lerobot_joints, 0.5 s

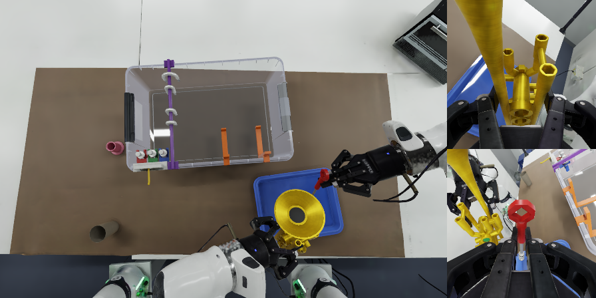R joints 7 0 -20 -110 53 72 -87, 449 -267 340, -35 84 -42, 84 7 -54, 12. L joints -16 -14 -48 -126 -85 158 56, 310 -180 327, 17 -84 -51, -81 -41 41, 57. Camera 460 4 891, 13 -1 -99, 1 -100 1
{"right_j1.pos": 7.1, "right_j2.pos": -0.1, "right_j3.pos": -19.7, "right_j4.pos": -110.0, "right_j5.pos": 53.3, "right_j6.pos": 71.6, "right_j7.pos": -87.3, "right_grip.pos": 14, "left_j1.pos": -16.3, "left_j2.pos": -14.2, "left_j3.pos": -47.7, "left_j4.pos": -125.5, "left_j5.pos": -84.8, "left_j6.pos": 157.8, "left_j7.pos": 56.1, "left_grip.pos": 64}

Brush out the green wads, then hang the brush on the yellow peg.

{"right_j1.pos": 7.1, "right_j2.pos": -0.1, "right_j3.pos": -19.7, "right_j4.pos": -110.0, "right_j5.pos": 53.3, "right_j6.pos": 71.6, "right_j7.pos": -87.3, "right_grip.pos": 0, "left_j1.pos": -15.6, "left_j2.pos": -7.3, "left_j3.pos": -48.3, "left_j4.pos": -120.2, "left_j5.pos": -81.2, "left_j6.pos": 156.1, "left_j7.pos": 63.1, "left_grip.pos": 18}
